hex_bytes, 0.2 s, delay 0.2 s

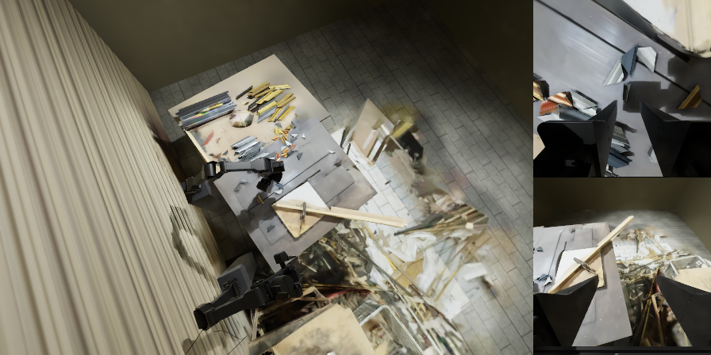R 142 1014 -163, 71 64 29, 39 -2 -92, 86. L 23 1229 296, 18 98 -6, -42 2 -91, 33. Camera 1340, 0 97 24, 100 0 0

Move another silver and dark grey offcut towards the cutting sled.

8008008008008008000017FA7FB8C68008008009BC
